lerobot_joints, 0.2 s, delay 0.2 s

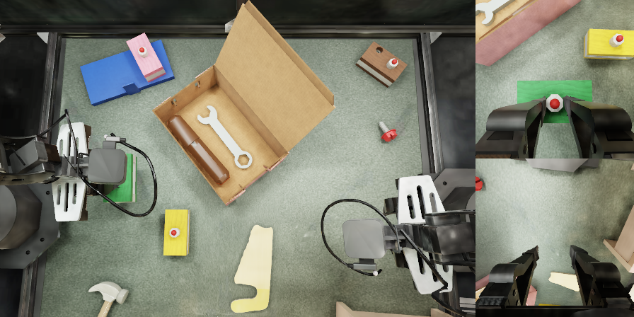R joints 6 -24 38 -2 77 3, -18 -247 166, 1 1 -100, -99 -10 -1, 43. L joints 19 -30 54 -7 47 22, 70 232 116, 1 -36 -93, -100 -5 1, 18. Camera -1 2 712, 18 1 -98, 1 -100 0
{"right_j1.pos": 5.6, "right_j2.pos": -24.1, "right_j3.pos": 37.7, "right_j4.pos": -2.0, "right_j5.pos": 76.6, "right_j6.pos": 2.7, "right_grip.pos": 74, "left_j1.pos": 19.1, "left_j2.pos": -29.9, "left_j3.pos": 54.1, "left_j4.pos": -6.5, "left_j5.pos": 46.7, "left_j6.pos": 22.2, "left_grip.pos": 31}

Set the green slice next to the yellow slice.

{"right_j1.pos": 5.6, "right_j2.pos": -24.1, "right_j3.pos": 37.7, "right_j4.pos": -2.0, "right_j5.pos": 76.6, "right_j6.pos": 2.7, "right_grip.pos": 72, "left_j1.pos": -0.6, "left_j2.pos": -27.7, "left_j3.pos": 54.3, "left_j4.pos": 3.3, "left_j5.pos": 43.0, "left_j6.pos": -0.8, "left_grip.pos": 0}
